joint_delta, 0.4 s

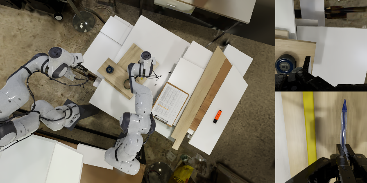R joints 5 52 18 -77 -17 126 32, 699 -65 52, -1 0 -100, 13 99 0, 8. L joints -11 -24 16 -148 8 125 -5, 399 338 249, 0 0 -100, -3 100 0, 88. Camera 412 -169 1309, 5 3 -100, 52 -85 0

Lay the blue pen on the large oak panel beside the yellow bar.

R503511495502497512503493
